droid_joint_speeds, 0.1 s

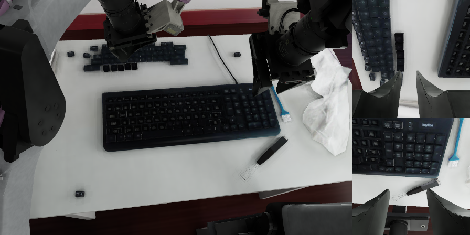R joints -8 86 71 -62 -3 -9, 273 -265 136, 24 3 -97, 3 -100 -2, 52. L joints -26 137 130 -76 11 63, 428 18 85, 2 -23 -97, -100 -1 -2, 21. Camera 45 -1 558, 40 -14 -91, -16 -98 8

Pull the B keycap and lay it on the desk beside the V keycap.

[0.00, 0.01, 0.01, -0.01, 0.02, 0.02, 0.40, -0.01, 0.00, 0.01, 0.05, 0.00, 0.00, 0.78]
